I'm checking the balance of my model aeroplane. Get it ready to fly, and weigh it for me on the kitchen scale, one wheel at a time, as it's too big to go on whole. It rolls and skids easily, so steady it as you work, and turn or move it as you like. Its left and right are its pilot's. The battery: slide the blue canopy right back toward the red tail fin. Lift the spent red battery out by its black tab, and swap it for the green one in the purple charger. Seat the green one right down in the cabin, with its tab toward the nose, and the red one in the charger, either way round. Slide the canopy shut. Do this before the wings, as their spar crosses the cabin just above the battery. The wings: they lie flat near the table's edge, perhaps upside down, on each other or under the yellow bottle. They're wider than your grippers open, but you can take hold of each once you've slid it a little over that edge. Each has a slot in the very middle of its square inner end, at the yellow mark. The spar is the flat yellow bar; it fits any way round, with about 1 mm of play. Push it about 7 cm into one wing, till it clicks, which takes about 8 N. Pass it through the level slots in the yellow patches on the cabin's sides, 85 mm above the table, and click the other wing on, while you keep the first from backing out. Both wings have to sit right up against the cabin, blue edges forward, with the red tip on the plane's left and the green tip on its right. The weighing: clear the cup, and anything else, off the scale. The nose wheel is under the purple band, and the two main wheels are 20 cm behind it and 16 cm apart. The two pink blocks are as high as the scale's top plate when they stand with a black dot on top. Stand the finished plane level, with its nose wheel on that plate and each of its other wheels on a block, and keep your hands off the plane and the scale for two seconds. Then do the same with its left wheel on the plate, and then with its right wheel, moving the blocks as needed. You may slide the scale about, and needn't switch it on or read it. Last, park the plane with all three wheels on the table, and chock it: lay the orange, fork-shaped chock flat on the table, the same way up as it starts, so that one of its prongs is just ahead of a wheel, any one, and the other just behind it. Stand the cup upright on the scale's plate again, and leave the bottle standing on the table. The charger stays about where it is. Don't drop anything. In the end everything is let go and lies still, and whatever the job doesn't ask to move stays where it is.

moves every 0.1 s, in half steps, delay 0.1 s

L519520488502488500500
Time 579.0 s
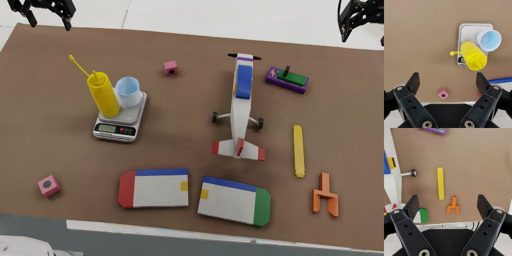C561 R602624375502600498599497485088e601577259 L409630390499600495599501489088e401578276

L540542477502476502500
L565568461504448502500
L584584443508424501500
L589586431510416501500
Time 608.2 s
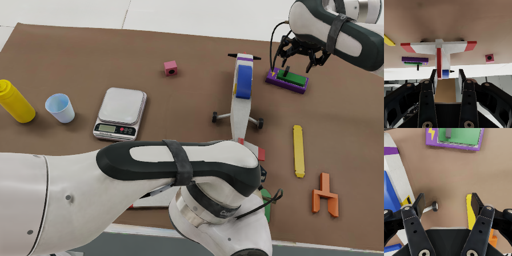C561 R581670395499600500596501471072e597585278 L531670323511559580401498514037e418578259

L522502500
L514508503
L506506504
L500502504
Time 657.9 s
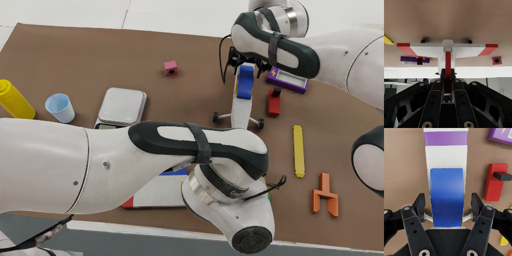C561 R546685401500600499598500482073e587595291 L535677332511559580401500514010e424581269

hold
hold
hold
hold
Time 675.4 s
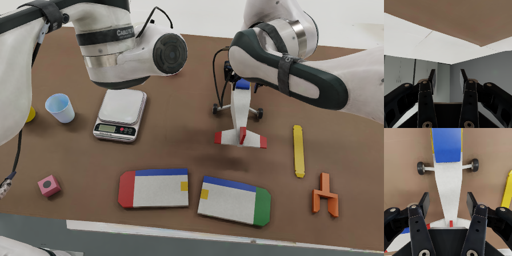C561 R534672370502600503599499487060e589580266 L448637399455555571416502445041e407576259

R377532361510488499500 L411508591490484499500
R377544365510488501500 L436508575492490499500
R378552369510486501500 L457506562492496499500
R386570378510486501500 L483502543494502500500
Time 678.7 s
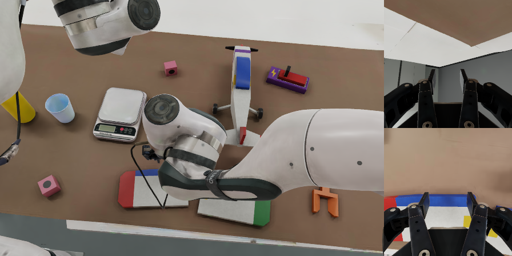C561 R479703330497599511600502504060e574586269 L434638414451558565421500439041e407577269

R453564514 L498504496
R479560514 L500502498
R489552513
R492532501
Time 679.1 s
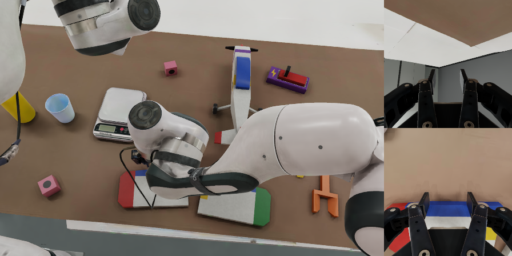C561 R474713331498600509600501504060e569591276 L434638413450558564421500439041e407577269

R493516490
R494502474502504498500
R495498464502506498500
R501498456502508498500
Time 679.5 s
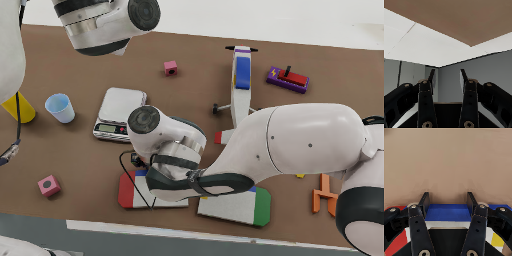C561 R473715328498600509600501503060e567592276 L434638413450558564421500439041e407577269

R506496449502508498500
R510494445502508498500
R513494441502508498500
R513494437502508498500
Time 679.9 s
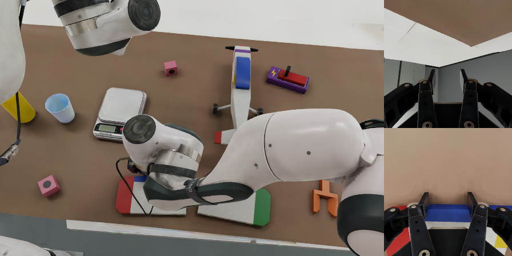C561 R472715322499600509600501500061e567591274 L434638413450558565421500439041e407577269

R515494437502508498500
R515494437502508498500
R515494437500508498500
R513494439500508498500
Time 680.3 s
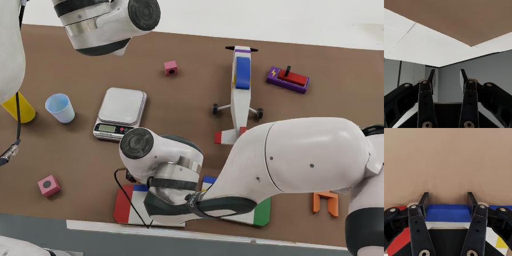C561 R472715315499600510600501497061e567590271 L434638413450558565421500439041e407577269

R513494441500508498500
R514494447500508498500
R513494455500508498500
R513494461500506498500
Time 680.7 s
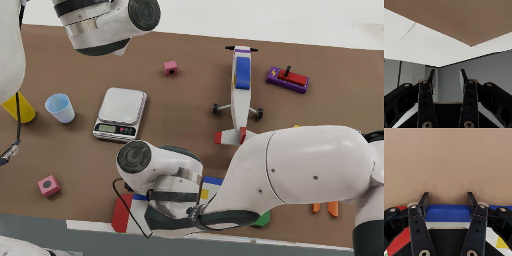C561 R472715308500599510600501494061e567588268 L434638413450558565421500439041e407577269

R513494465500506500500
R512494473
R512494479
R513494483
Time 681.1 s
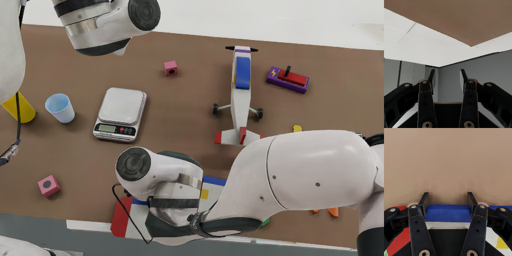C561 R472715306500599511600501492061e567587267 L434638413450558565421500439041e407577269

R511494485
R511494485
R511494485
R509494489
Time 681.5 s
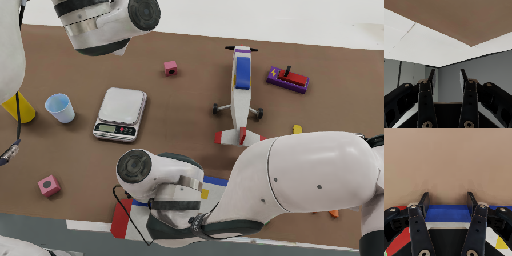C561 R473715304500599511600501492061e568587266 L434638413450558565421500439041e407577269

R506494496
R502494502
R498496504
R498498504
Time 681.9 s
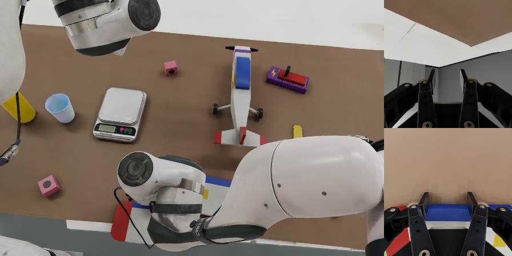C561 R474714304500599511600501491061e568586265 L434638413450558565421500439041e407577269

R498502502
R498502502
hold
hold
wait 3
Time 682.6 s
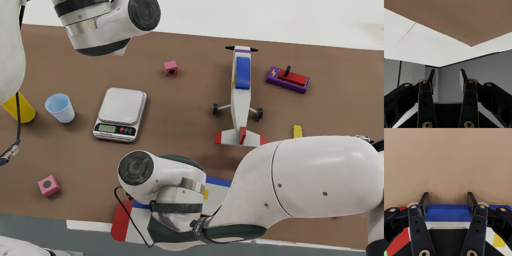C561 R474714304500599510600501491061e568586265 L434638413450558565421500439041e407577269

hold
hold
R496484506
R497466512
R499440514
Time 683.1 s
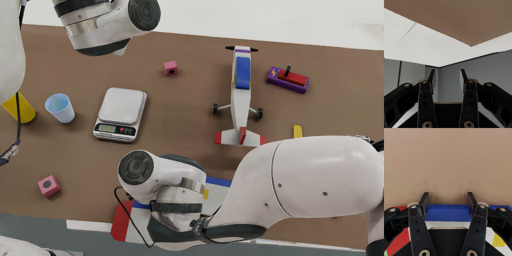C561 R473714304500600510600501491060e569585264 L434638413450558565421500439041e407577269

R503418516
R529422516
R553436512
R601458512502506496500
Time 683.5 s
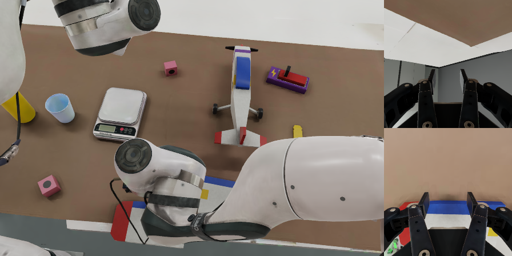C561 R473704306499600510600502491060e572583261 L434638413450558565421500439041e407577269

R641476511500510496500
R673484511502514496500
R690482513504514498500
R675480513506514500500
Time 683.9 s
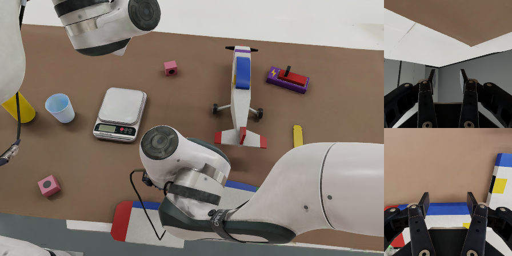C561 R492702309501600507599500486060e581578252 L434638413450558565421500439041e407577269

R659480508506510500500
R623484505508508499500
R594488501506504500500
R558494498506502500500
